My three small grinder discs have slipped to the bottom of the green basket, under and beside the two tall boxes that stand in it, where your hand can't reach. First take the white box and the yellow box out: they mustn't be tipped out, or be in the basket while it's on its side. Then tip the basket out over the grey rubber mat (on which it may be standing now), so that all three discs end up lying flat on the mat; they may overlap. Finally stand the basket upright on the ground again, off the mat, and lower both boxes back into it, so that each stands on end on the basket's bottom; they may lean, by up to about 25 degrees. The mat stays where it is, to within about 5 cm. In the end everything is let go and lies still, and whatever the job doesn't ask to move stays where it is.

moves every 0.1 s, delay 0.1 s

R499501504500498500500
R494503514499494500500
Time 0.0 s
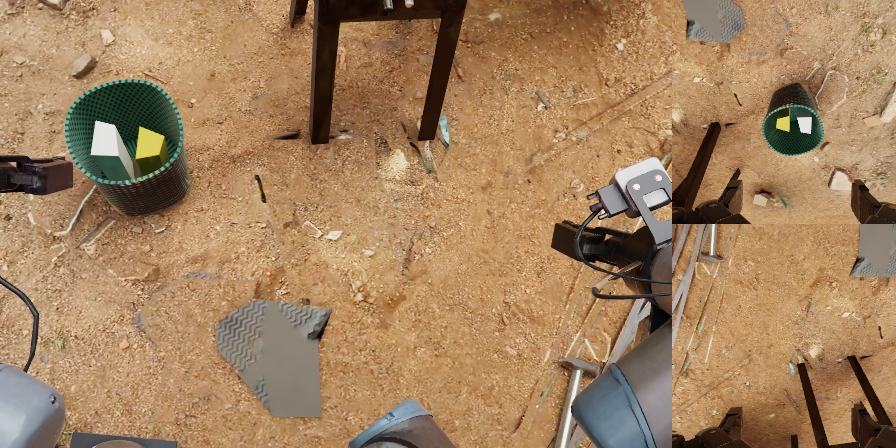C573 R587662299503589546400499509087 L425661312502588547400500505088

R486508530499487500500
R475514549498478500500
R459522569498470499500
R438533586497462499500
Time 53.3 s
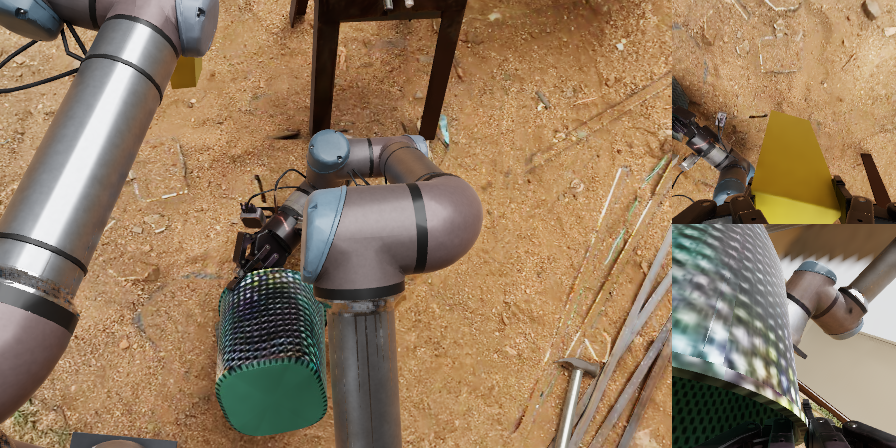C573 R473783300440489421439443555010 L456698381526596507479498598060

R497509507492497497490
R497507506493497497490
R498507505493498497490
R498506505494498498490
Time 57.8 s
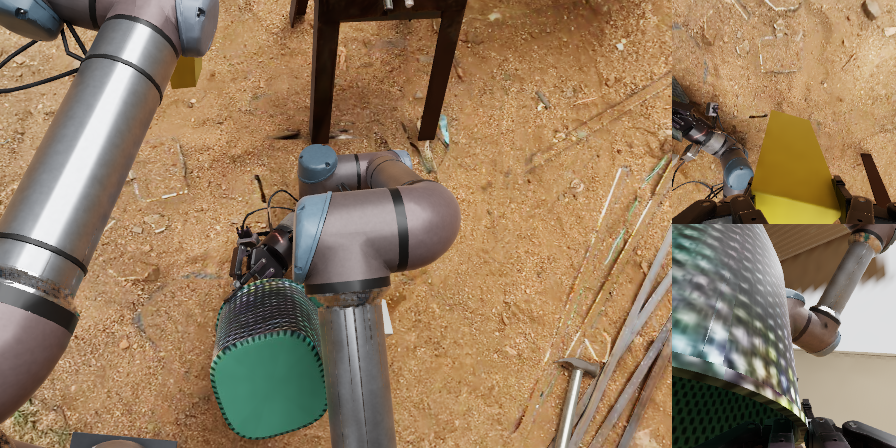C573 R472782293442468425435464567010 L456698381526596507479498598060

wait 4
R500495501505500501490
R500490502512500501490
R500485503518501502490
R499481503522501503490
R499480504525501503490
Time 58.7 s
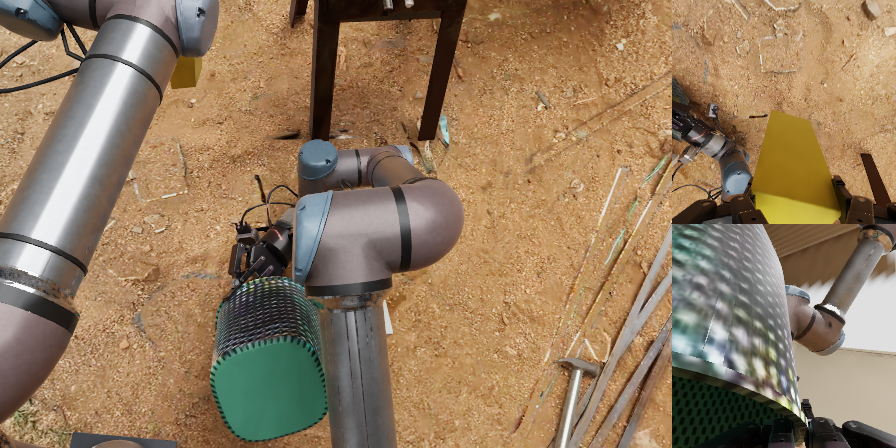C573 R472779294442475423435457563010 L456698381526596507479498598060

R499479505526501503490
R499479505527501504490
R499478505528501504490
R499478506529500505490
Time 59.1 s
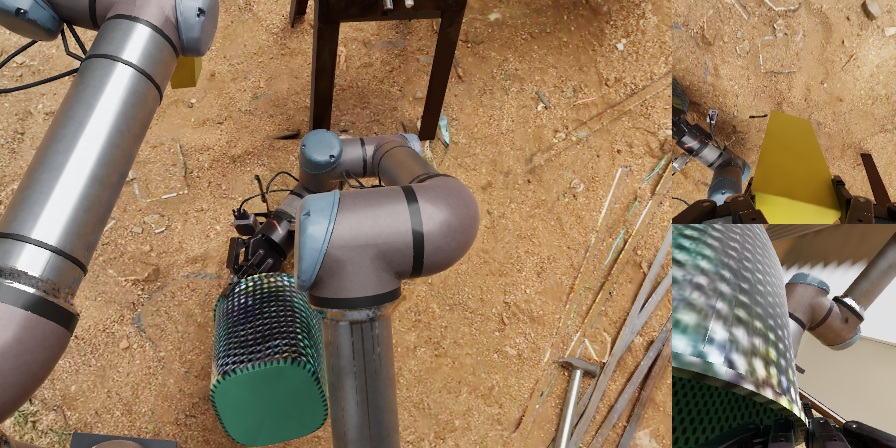C573 R472774295442491419437443552010 L456698381526596507479498598060

R499478506530500505490
R499479506531499506490
R499479506531499506490
R499479506532498507490
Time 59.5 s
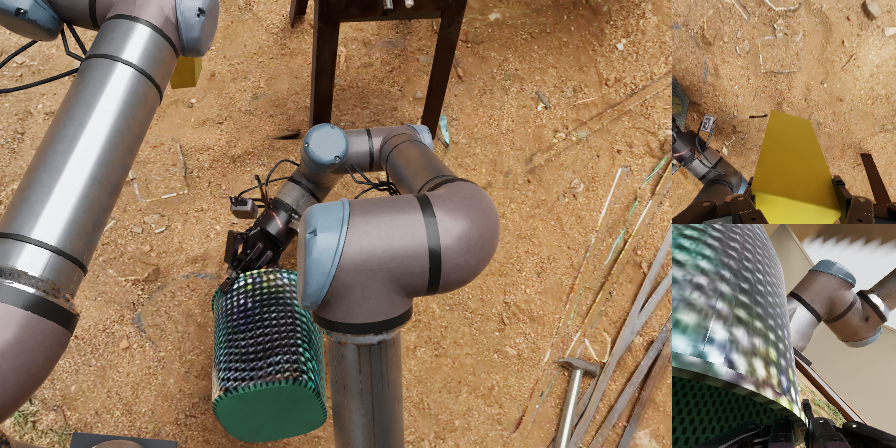C573 R471769296442507419439431538010 L456698381526596507479498598060

R499479506532497507490
R499479506532497507490
R499479506532496507490
R499478506532496508490
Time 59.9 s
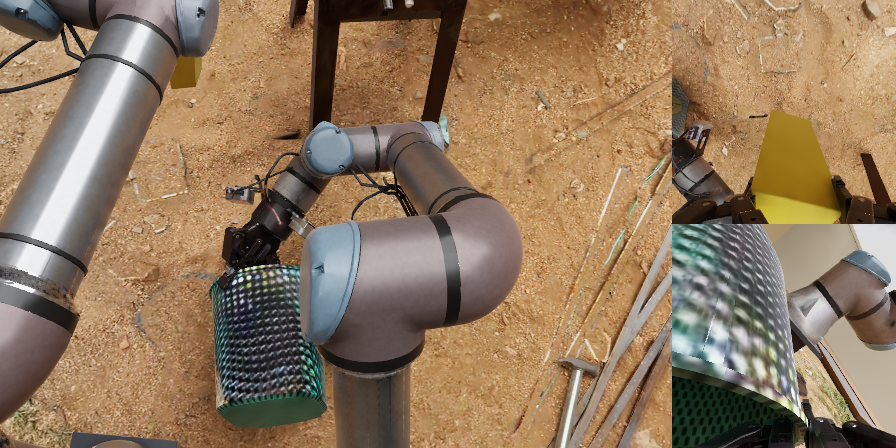C573 R471764298442525422442420517010 L456698381526596507479498598060

R499478507532495508490
R499478507532495509490
R499478507532494509490
R498478507532494510490
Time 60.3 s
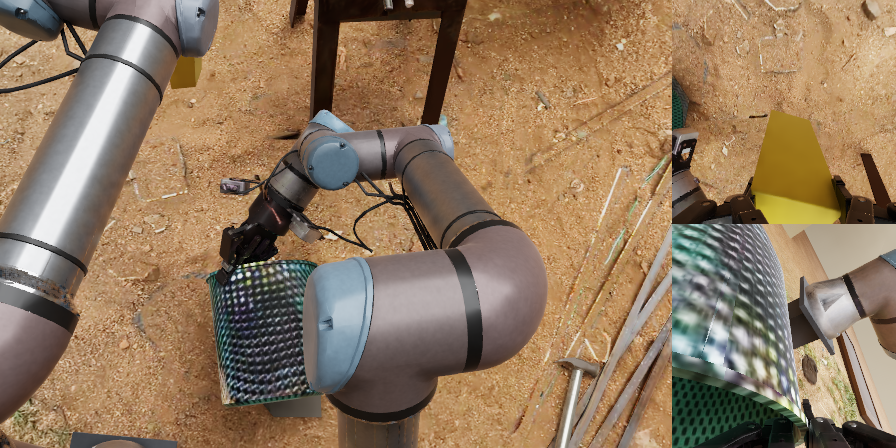C573 R471758300443544430447416490010 L456698381526596507479498598060

R498478507532493510490
R498478507531493511490
R498478507531492511490
R499479507531492511490
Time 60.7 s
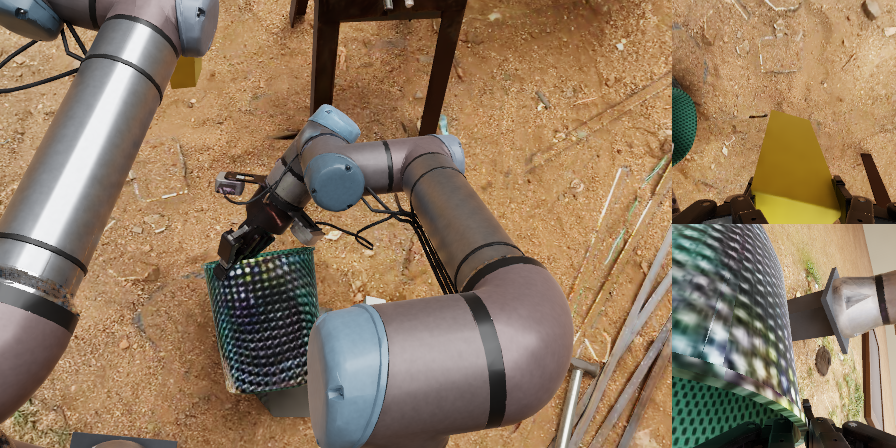C573 R470753301443555439454417468010 L456698381526596507479498598060

R499479507531491511490
R499482507531491512490
R498485507531491512490
R498489507531490513490
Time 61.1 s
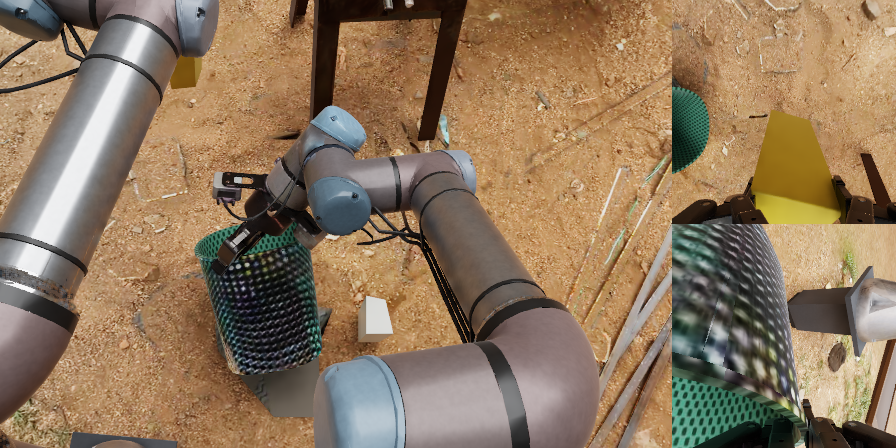C573 R470748303441565452466426442010 L456698381526596507479498598060

R498493507531490513490
R498496507530489513490
R498499508530489513490
R498504508529489514490
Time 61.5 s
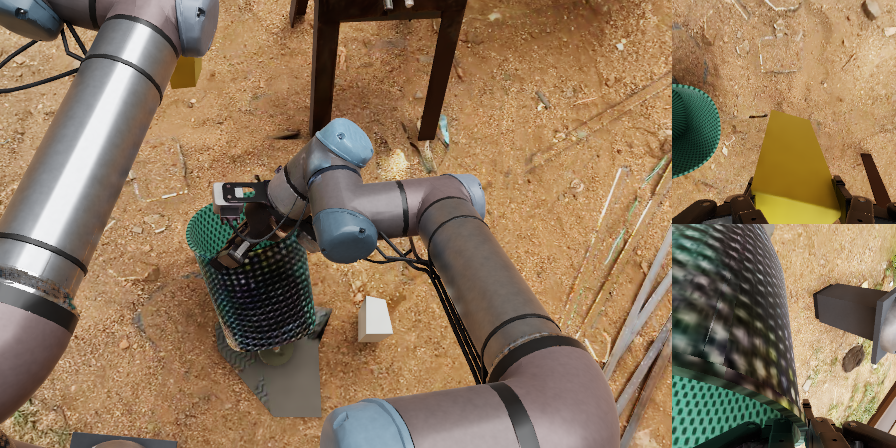C573 R469746304438570464479441422010 L456698381526596507479498598060

R498507508529489514490
R499512508529488515490
R499515507529488515490
R499518507527489514490
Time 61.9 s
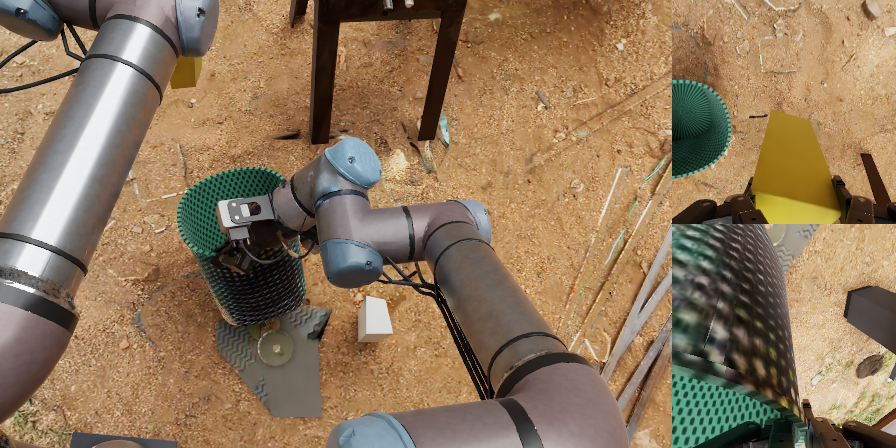C573 R469748306433570475493460409010 L456698381526596507479498598060

R499521506525489514490
R499524505522490512490
R499524505520491511490
R499525504518491511490
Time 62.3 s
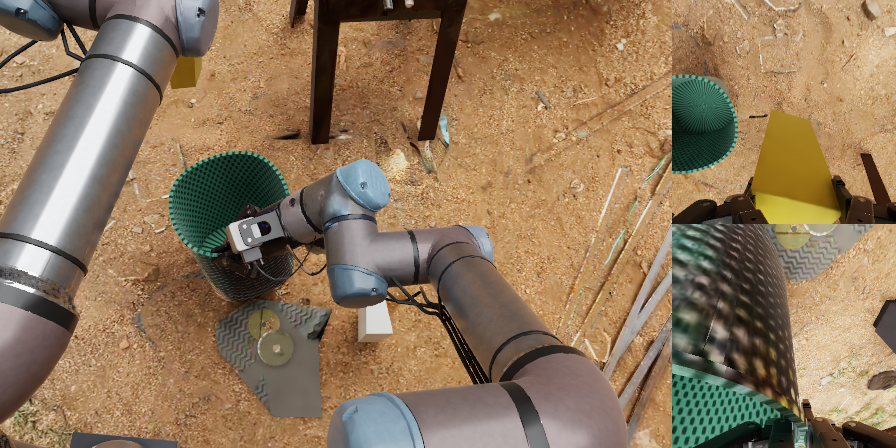C573 R469752308428567482503478403010 L456698381526596507479498598060

R499525504515493509490
R499525503513494508490
R500525502511495507490
R500526502510495506490
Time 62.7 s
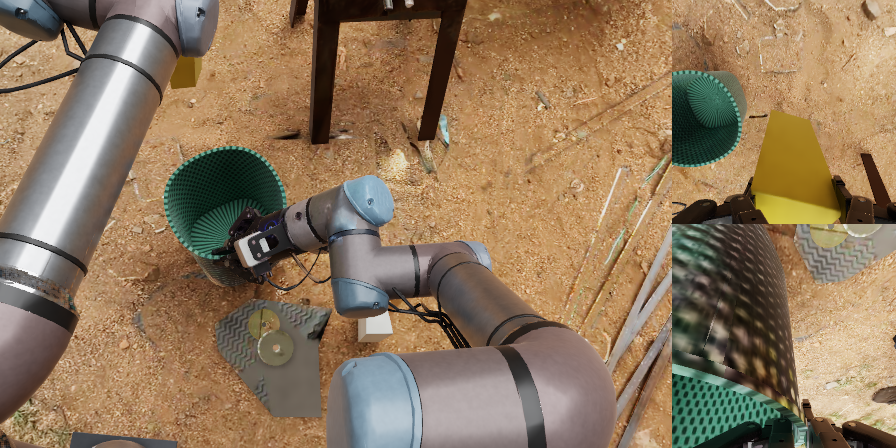C573 R468758309424564486511492401010 L456698381526596507479498598060

R500526502509496506490
R500526502509496505490
R500523502507496505490
R500520501505497503490
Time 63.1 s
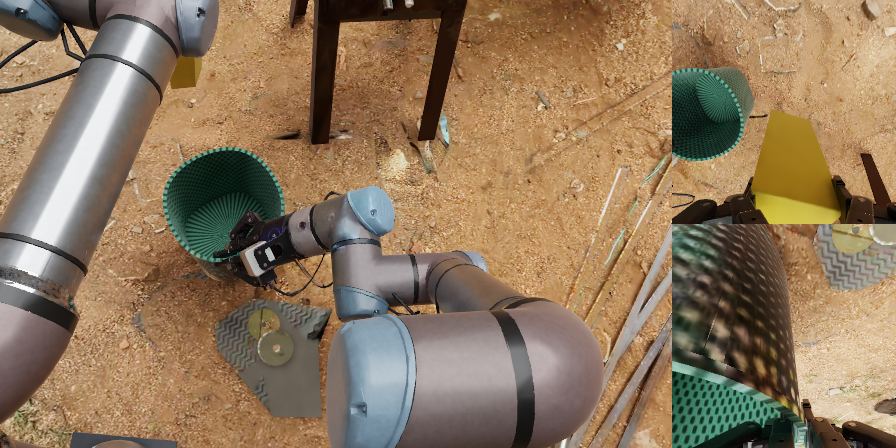C573 R468764309422561489515501401010 L456698381526596507479498598060

R500517501503498502490
R500512500
R500508500
R500504500501500501530
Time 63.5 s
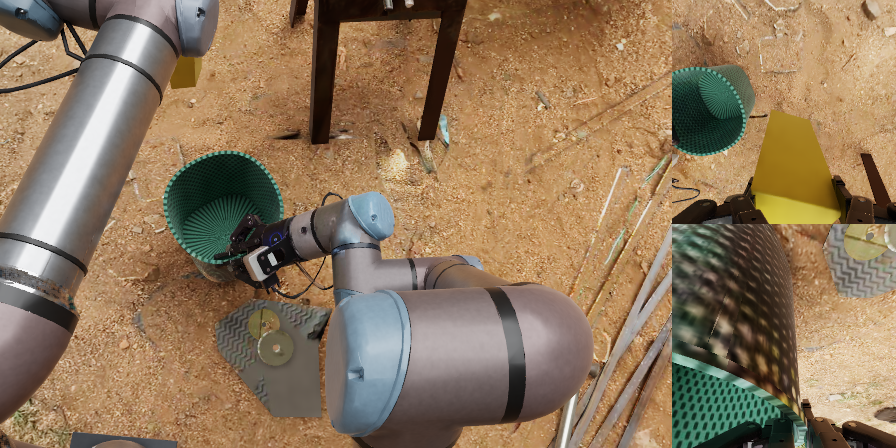C573 R468768309421560489517504401010 L456698381526596507479498598060

R501502500501500500530
R501499500500500500530
R501495500500500500530
R501489500500500500525
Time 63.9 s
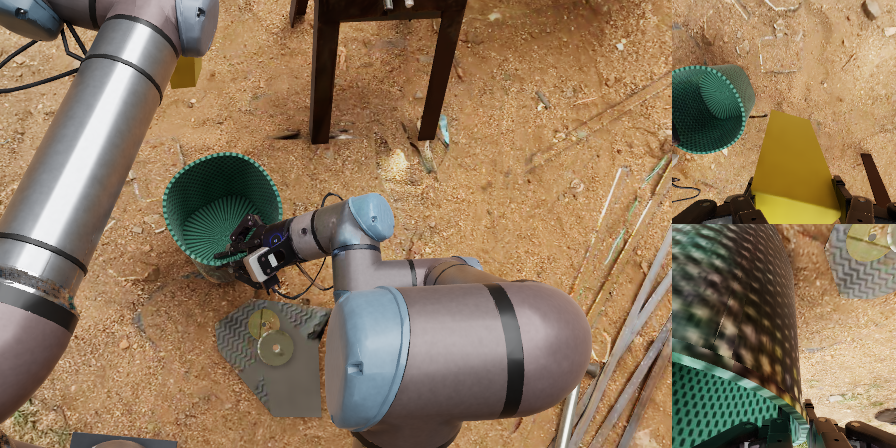C573 R468768309421560489517504402029 L456698381526596507479498598060

R501483500500500500510
R501479500
R502476500
R502475500
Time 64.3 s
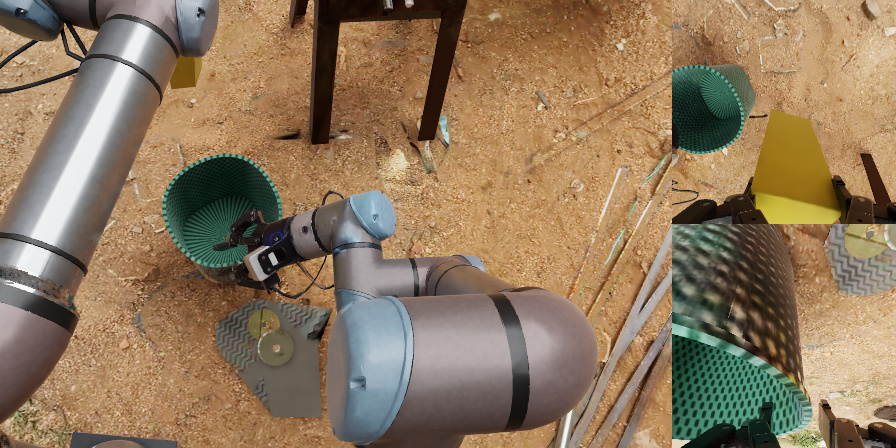C573 R468764309421560489517504402039 L456698381526596507479498598060

R502476499
R502476499500500500540
R501476499500500500540
R501475499500500500540
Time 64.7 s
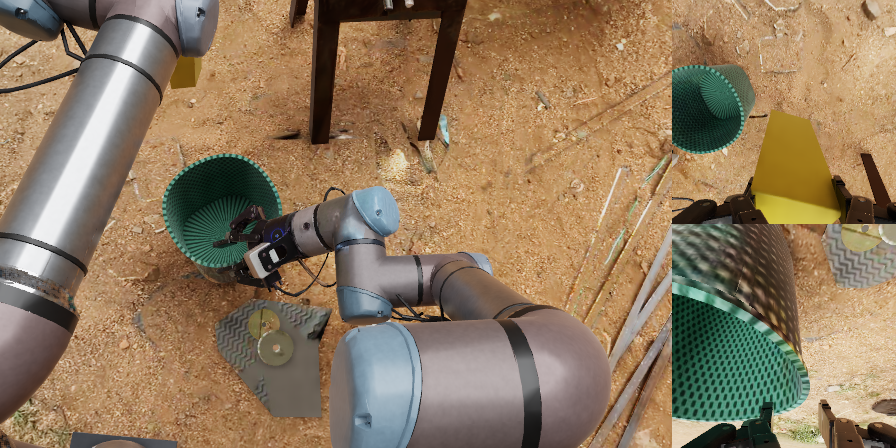C573 R469759309421560489517504402039 L456698381526596507479498598060

R501474499500500500540
R501475500500500500532
R501481500500500500518
R501487501
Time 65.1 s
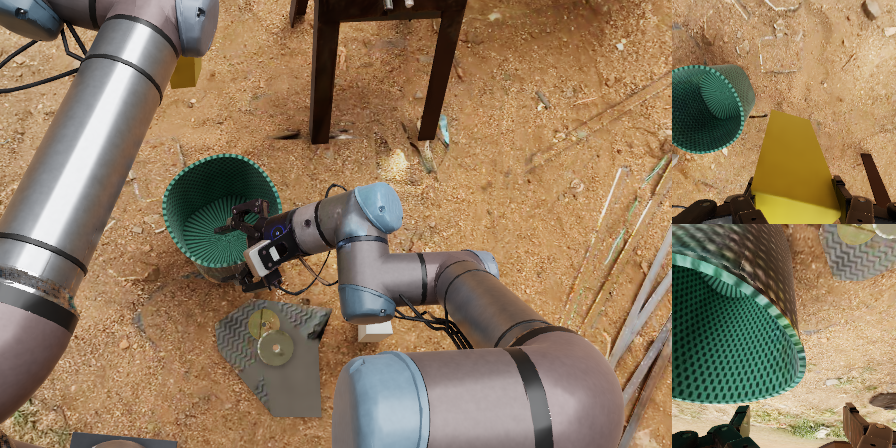C573 R469754309421560489517504402078 L456698381526596507479498598060

R501492501
R500495501
R500497501
R500498501
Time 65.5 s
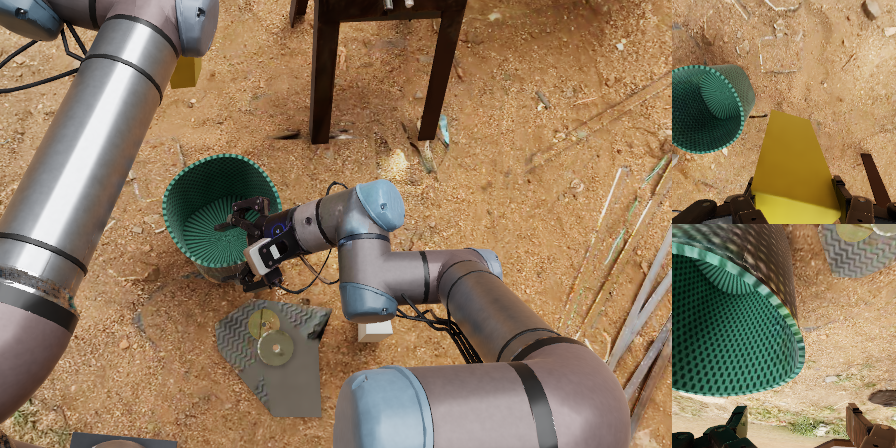C573 R469752309421560489517504402080 L456698381526596507479498598060

hold
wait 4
R508504500500501498500
R531514501502504493500
R564527500503508485500
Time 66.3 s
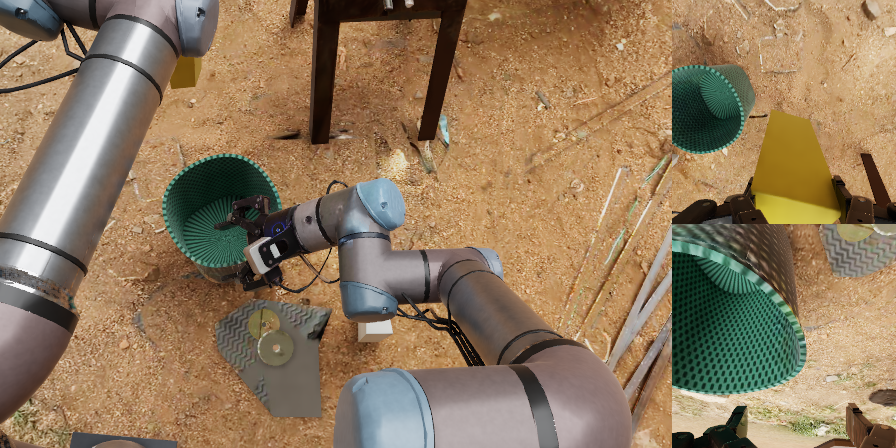C573 R470752309421561490516504401080 L456698381526596507479498598060

R600541495504511477500
R632552485504514469500
R611543485503512474500
R623545473501513470500
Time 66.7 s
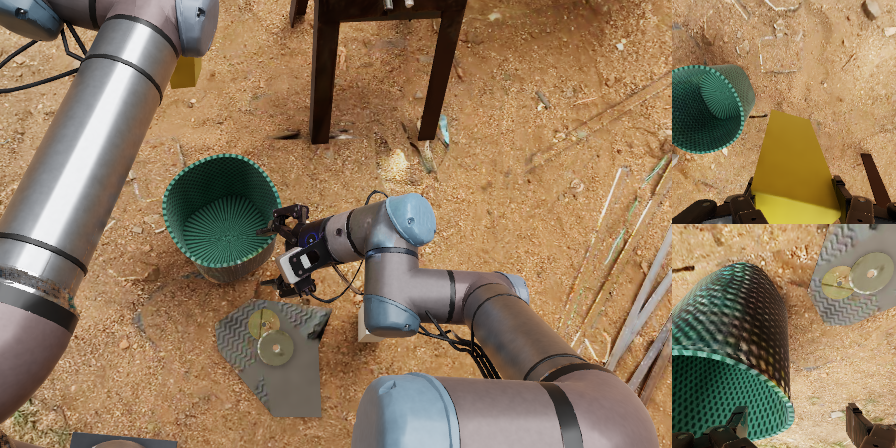C573 R490760308431573497509505401080 L456698381526596507479498598060

R627543461499513469500
R600533466499510475500
R601531458497511474500
R589526456496510477500
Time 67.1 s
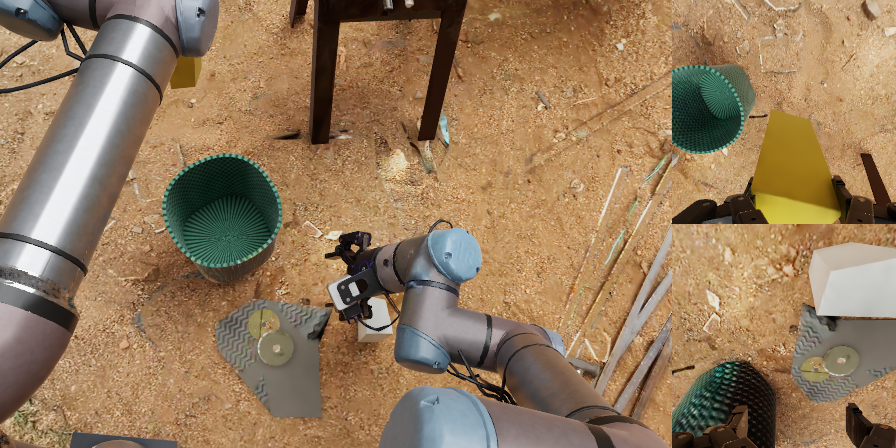C573 R518770301451587503500504400080 L456698381526596507479498598060

R574520460496508480500
R552514469497506486500
R532508480498503491500
R516504488499502496500
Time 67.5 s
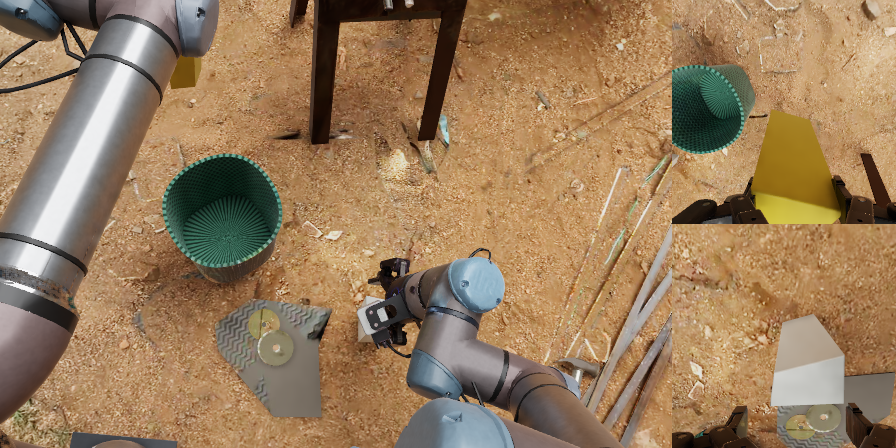C573 R537775291467594503492501400080 L456698381526596507479498598060

R508502494
R503501497
R501501498
hold
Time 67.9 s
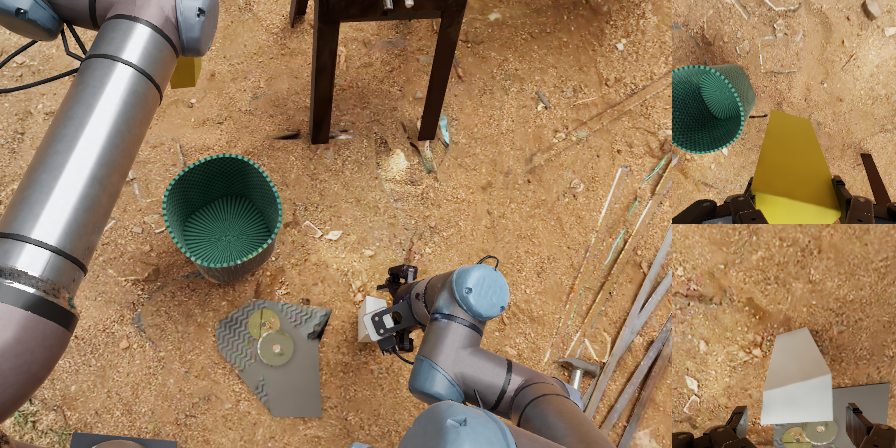C573 R539776289468595503492500400080 L456698381526596507479498598060

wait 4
L504503496
L515511484500501500490
L529522466
L543534445500503500490
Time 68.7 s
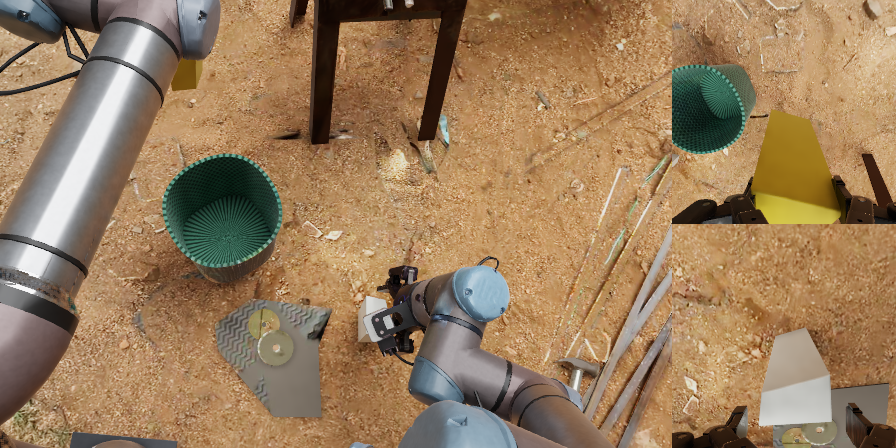C573 R539776289468595503492500400080 L458700379526596507480498598060

L553547424500503500490
L556556408500504500490
L552561397500504500490
L538548418500503500490
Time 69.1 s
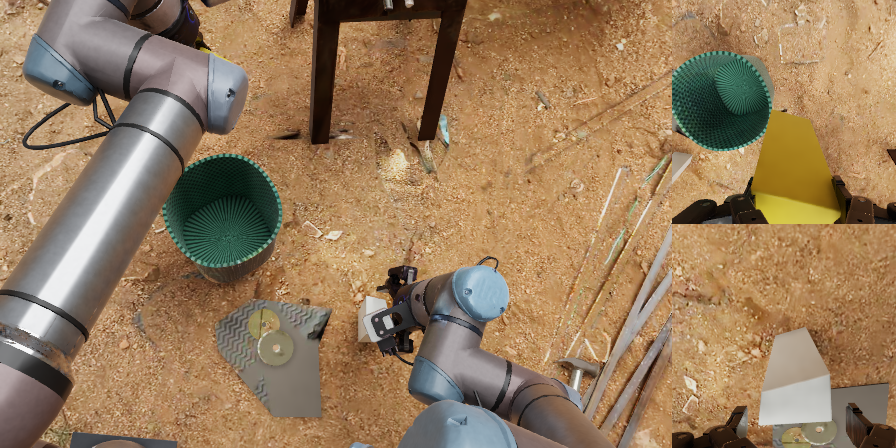C573 R539776289468595503492500400080 L470711360526596506482499598060

L530547419
L522541428500502500490
L516534440
L510524457
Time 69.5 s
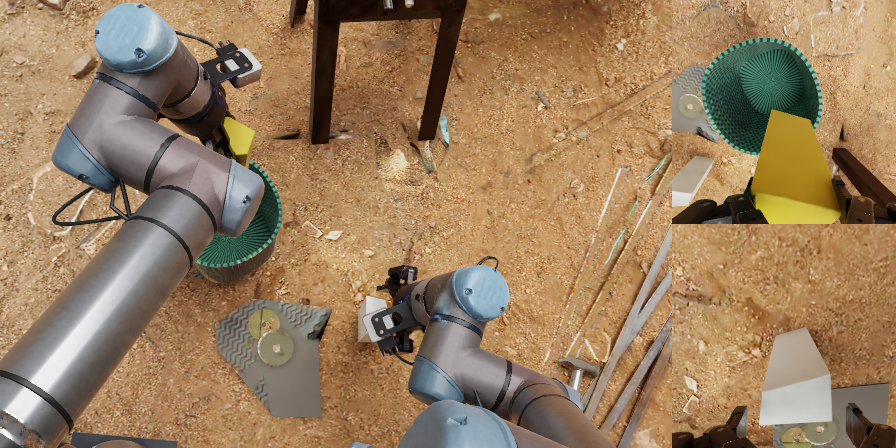C573 R539776289468595503492500400080 L476721343526596505484499599060

L506515474
L503508486
L501504493
L501501497
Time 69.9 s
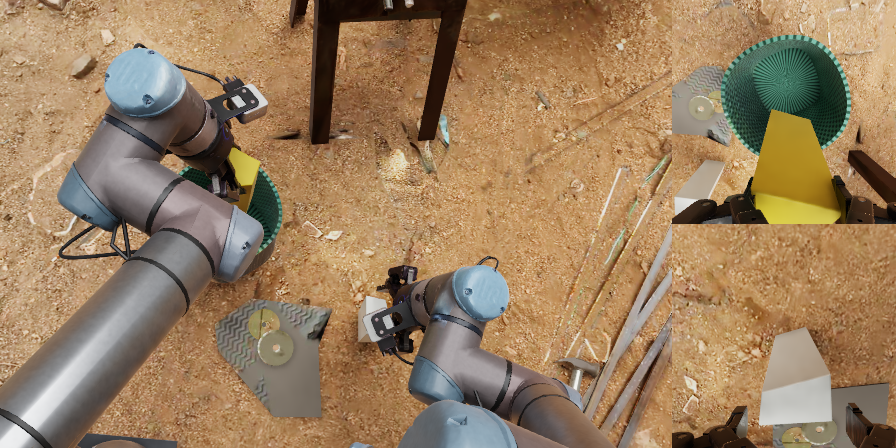C573 R539776289468595503492500400080 L478726335526596505485499599060

hold
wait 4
R501505500 L499504496500501498490
R501510500 L498508491501501497490
R501515499 L497511487501501496490
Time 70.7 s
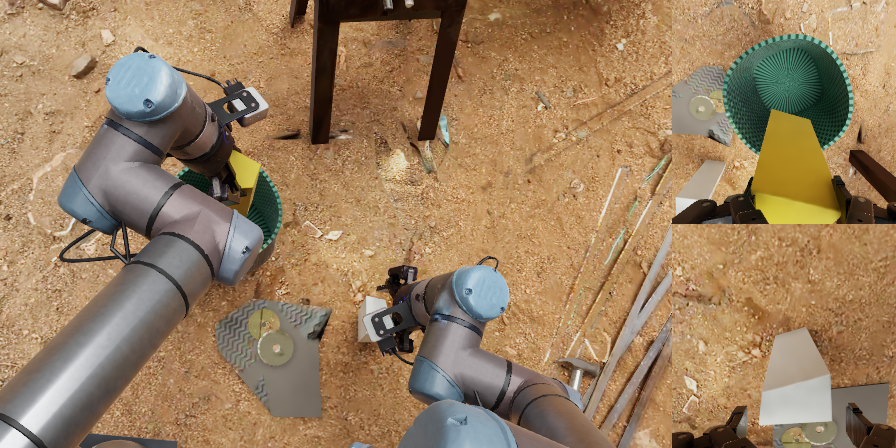C573 R539776289468595503492500400080 L478726334526596505485499599060

R501518499 L497516489501500496490
R500519499 L497519492
R500519499 L497522495
R500519499 L498524497
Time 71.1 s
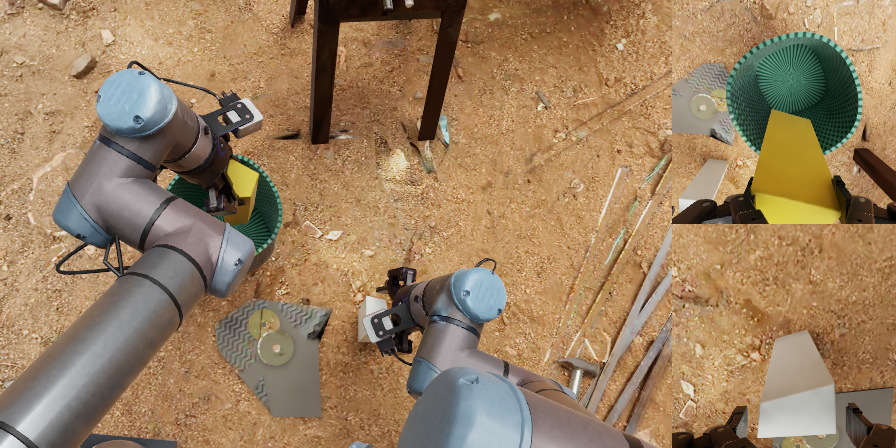C573 R539780289468595503492500400080 L477729332529595506485498599060

R500519499 L498526498
R500519500 L498526499
R500519500 L498525499
R500513500 L498525499
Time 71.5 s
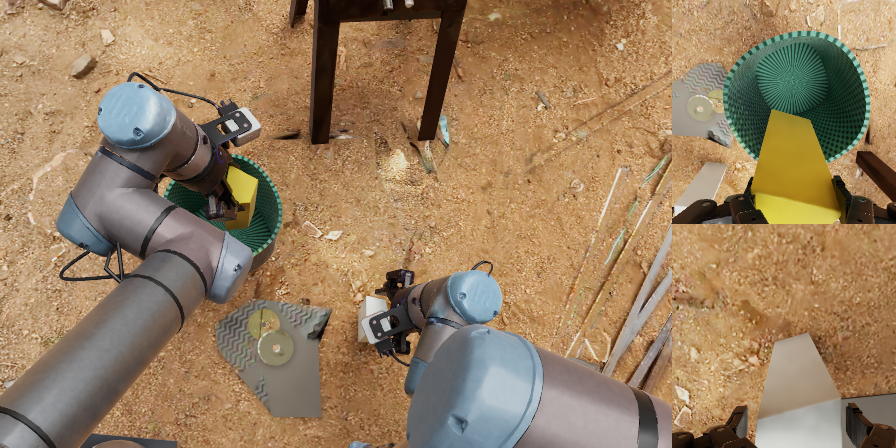C573 R539785289468595503492500400080 L477735331530595506485498599060

R500508499 L498525500
R500502499500500500460 L498526500
R500497499500500500460 L498526500
R500495500500500500460 L498526500
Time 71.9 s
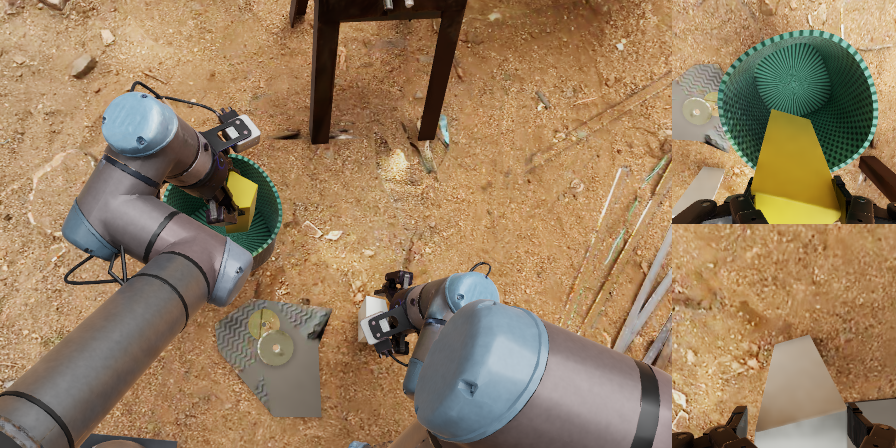C573 R539786289468595503492500400080 L476741331530595506485498599060

R500493500 L498526500
R500492500500500500460 L498526501
R500488500500500500460 L498526501
R500483500500500500460 L498526501
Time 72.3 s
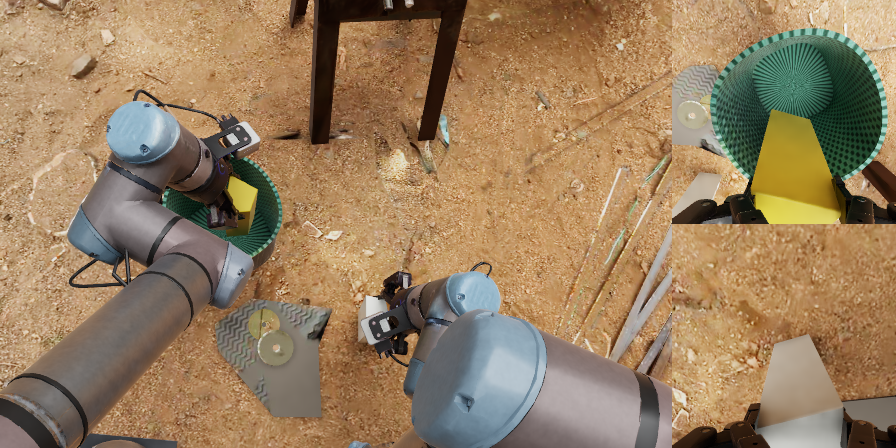C573 R539785289468595503491500400060 L476746331530595506485498599060

R500480501500501500460 L498526500
R500477501 L498527500
R500476501 L498527500
R500475501500502501490 L498527500
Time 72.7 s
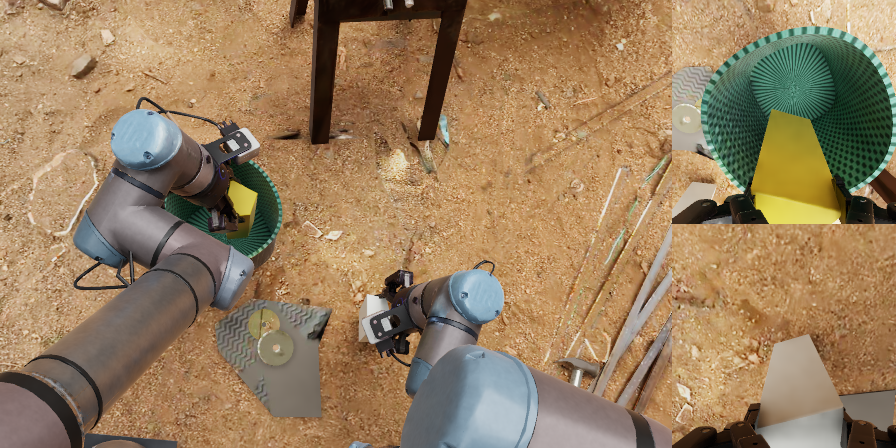C573 R539781289468595503491500400060 L476752332530595506485498599060

R500475501 L498527500
R500475501 L498526500
R500475501500503500490 L498526500
R500475501 L498525501
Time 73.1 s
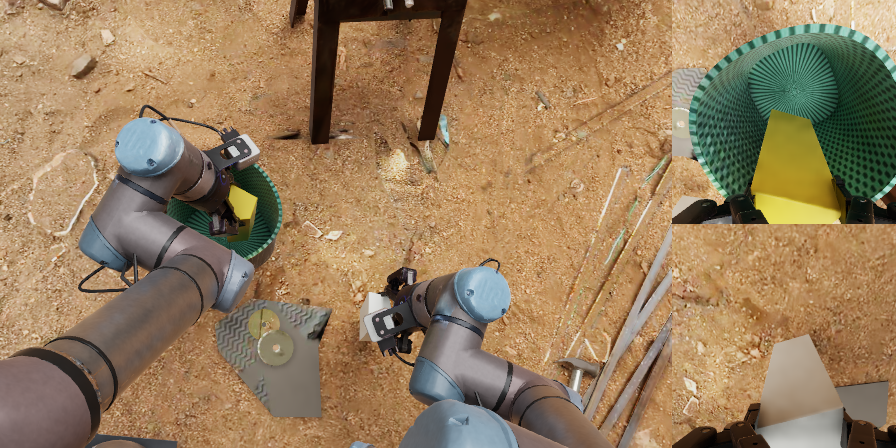C573 R539774289468595503490500401060 L476759332530595506485498599060

R500475501501503500490 L498526501
R500475501501503500490 L498526501
R500475501501503500490 L498526500
R500474501500503501490 L498526500
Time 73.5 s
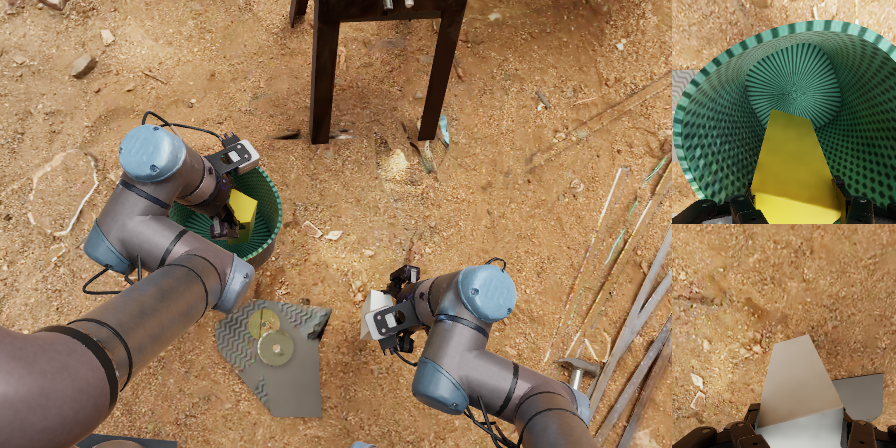C573 R539769289468595504488500401060 L475764332530595506485498599060

R500474501500503501490 L498526500
R500475501500503501490 L499526500
R500475501500503500490 L499526500
R500475501501503500490 L498526500
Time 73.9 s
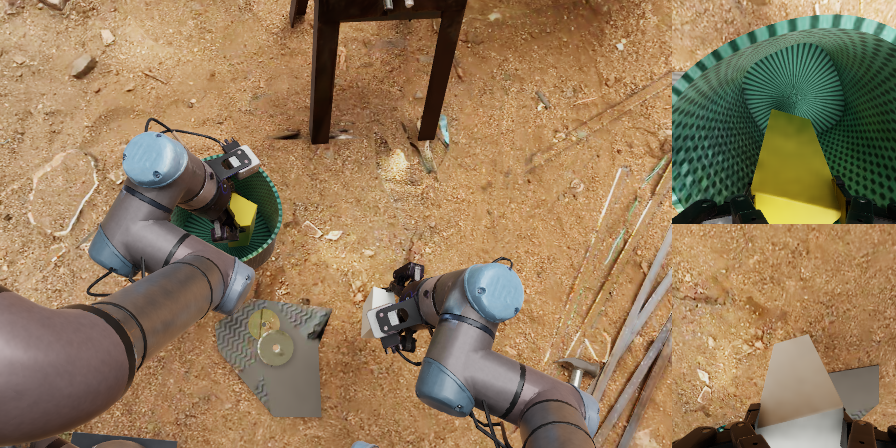C573 R539763289467594505485500401060 L475770332530595506485498599060

R500475501501503500490 L498525500
R500474501501503500490 L498525500
R500474501500504501490 L498525500
R500474501500504501490 L498525500
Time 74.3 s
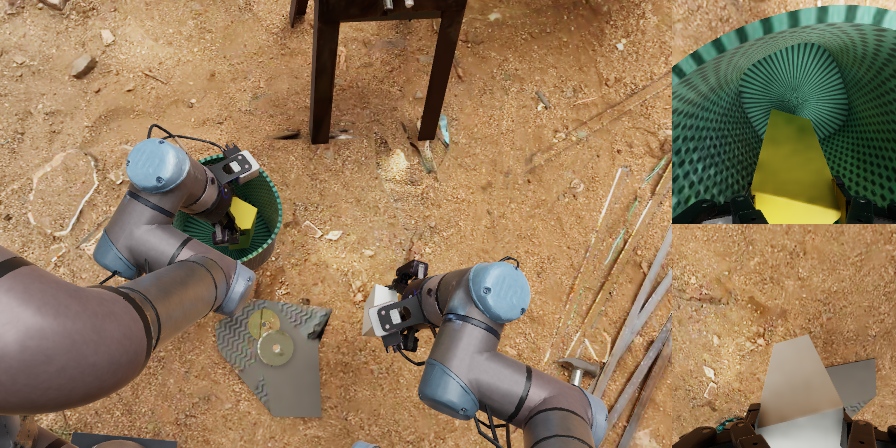C573 R539757289468594506482500402060 L475776332530595506485498599060

R500475501500503501490 L498525500
R500475501500503500490 L498521500
R500475501501503500490 L498518500
R500475501501503500490 L499514500
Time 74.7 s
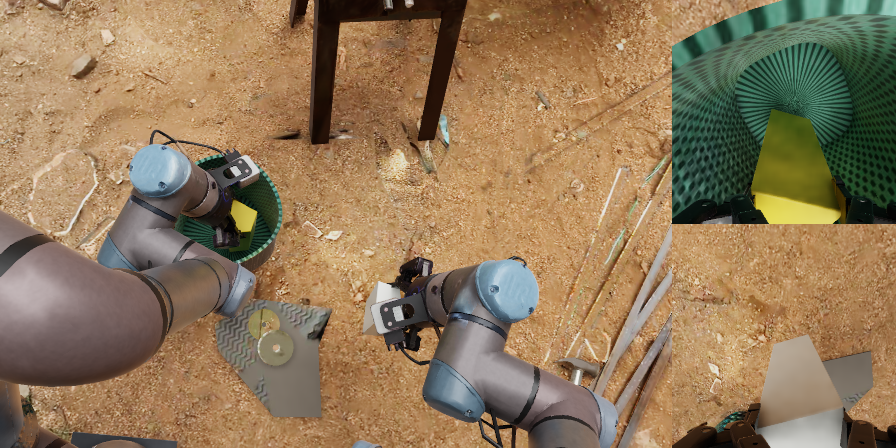C573 R539751289467594507480500402060 L475781333530595506485498599060

R500475501501503500490 L499510500500500500519
R500474501500503500490 L499506500500500500519
R500474501500503501490 L499503500500500500519
R500475501500503501490 L499502500500500500519
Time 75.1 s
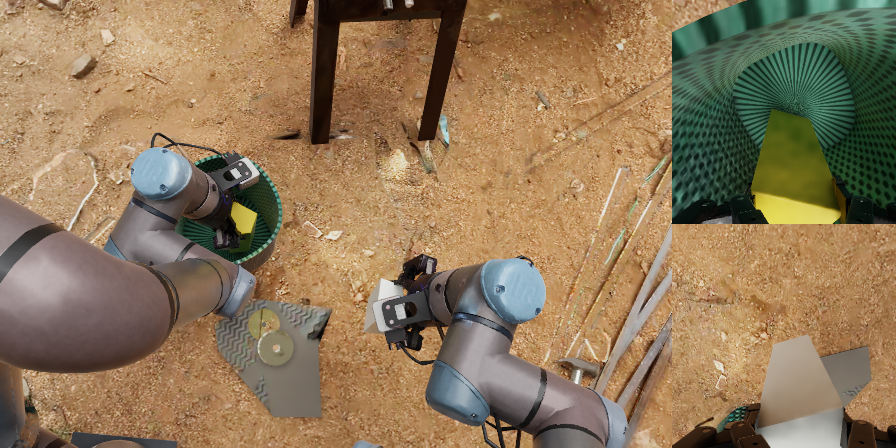C573 R539746289468594508478501403059 L475783333530595506485498599060

R500475501500503501490 L499495499500500500518
R500475501501503500490 L500489499
R500474501501503500490 L500483499
R500474501501503500490 L501478499
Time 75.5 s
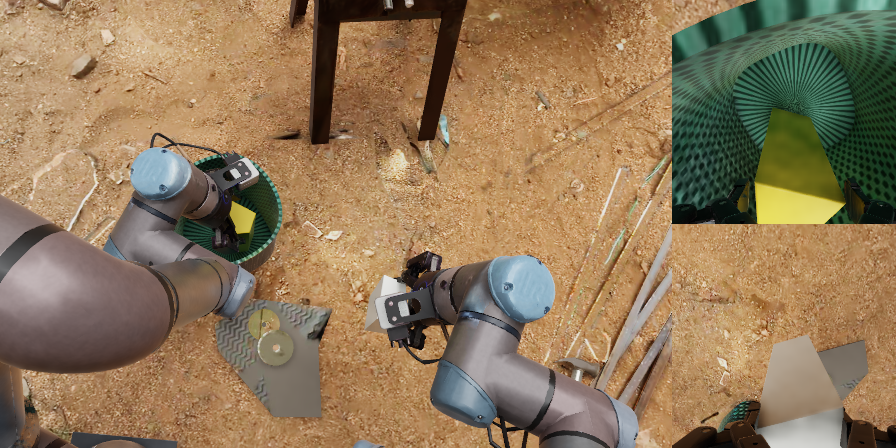C573 R539740289467594509475500403059 L474783333530595507485498599079

R500474501500503500490 L501476499
R500474501500504501490 L501475499
R500474501500504501490 L501474499
R500475500500503501490 L501475499
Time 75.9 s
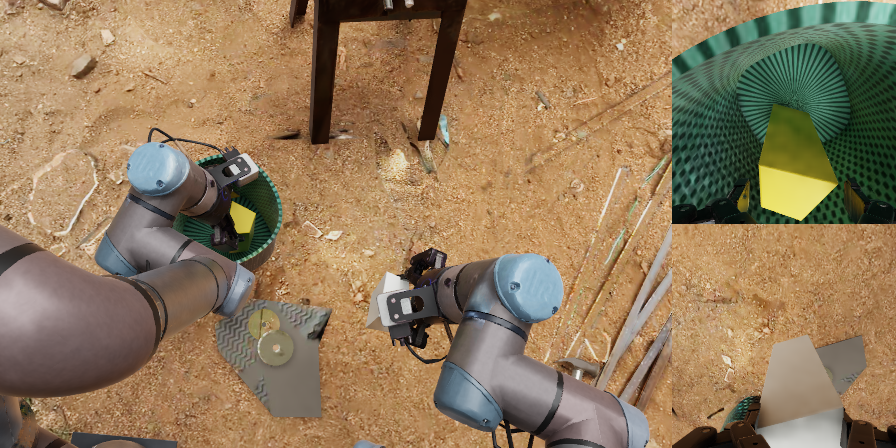C573 R539734289467594510473501404059 L475777332530595507485498599079

R500475500501503500490 L502474499
R500475500501503500490 L502474499
R500474501501503500490 L502474500
R500474501500503500490 L502474500
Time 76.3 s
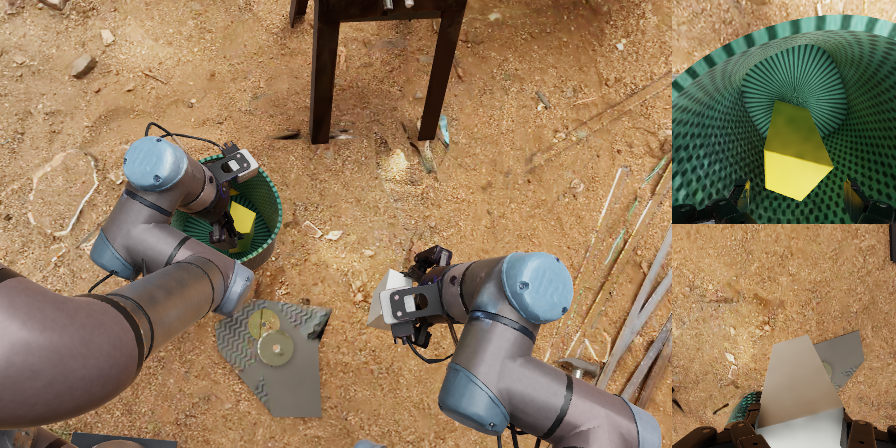C573 R539728289467594511470501405059 L475772332530595506485498599079

R500474501500503500490 L502474500
R500480501 L502477500
R500486501 L502481500
R500492501 L502485500
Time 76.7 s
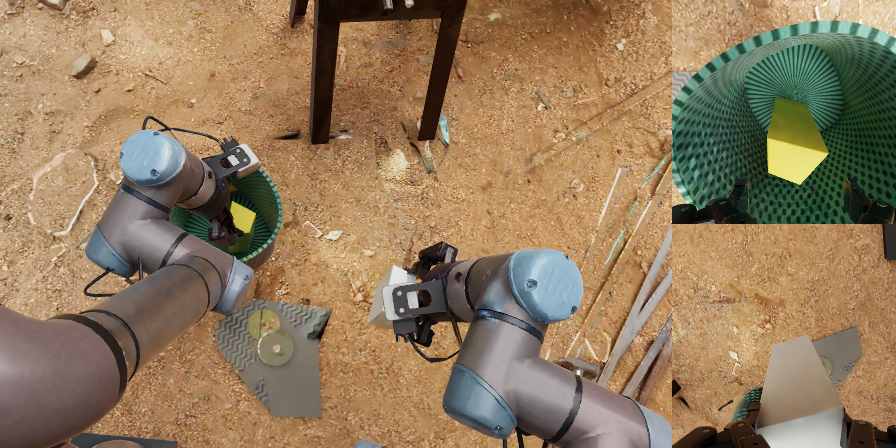C573 R539722289468594512468501405059 L475765332530595506485498599079

R500496500 L501488501
R500498500 L501489501
L501490501
L501491501
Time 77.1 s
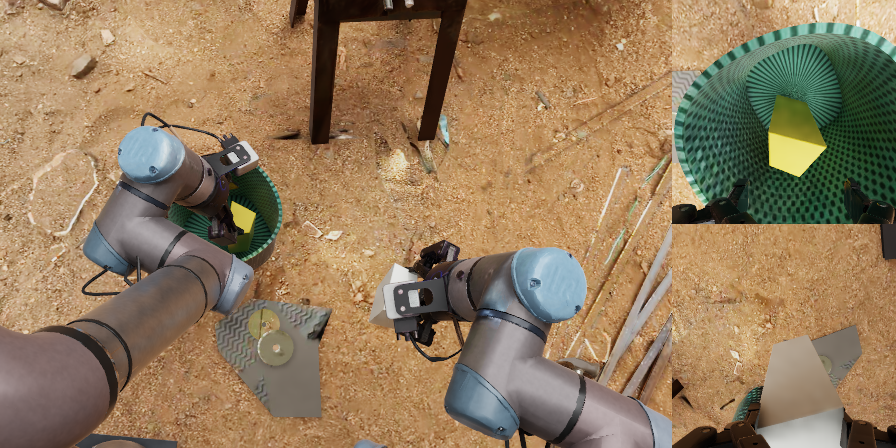C573 R539721289468594512467501406059 L475763332530595506485498599079

L501492501
L501493500
L501494500
L501494500
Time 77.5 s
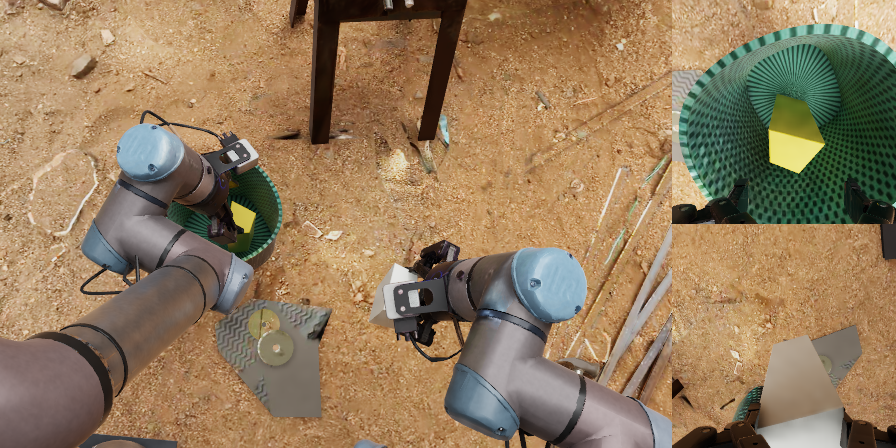C573 R539721289468594512467501406059 L475762332530595506485498599079

L501494501
L501494501
L501494501
L501494501
